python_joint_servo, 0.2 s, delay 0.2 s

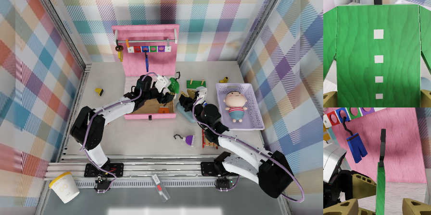R joints 36 57 27 31 8 17, 307 -115 277, 89 46 2, 44 -85 -29, 35. L joints -35 100 66 10 26 8, 372 -49 207, 41 -84 -36, -88 -47 7, 63. Camera -161 1 954, 50 0 -87, -1 -100 -1
right.servo_j([0.632, 1.002, 0.476, 0.549, 0.140, 0.294])
right.gripper.move(0.035)
left.servo_j([-0.616, 1.740, 1.159, 0.172, 0.451, 0.131])
left.gripper.move(0.063)

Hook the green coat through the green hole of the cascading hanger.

right.gripper.move(0.034)
left.servo_j([-0.615, 1.744, 1.169, 0.238, 0.474, 0.132])
left.gripper.move(0.021)
